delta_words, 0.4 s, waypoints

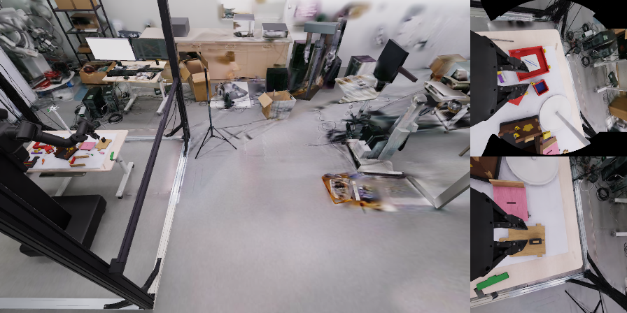R -1432 1623 1722, 4 95 29, 99 0 -13, 29. L -1989 1560 1673, 14 87 47, 96 0 -28, 33. Camera 1713, 0 74 67, 100 0 0

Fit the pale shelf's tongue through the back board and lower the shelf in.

R right 23 up 2 away 26 tipnear 2 ccw 1 open 1 L right 0 open 1
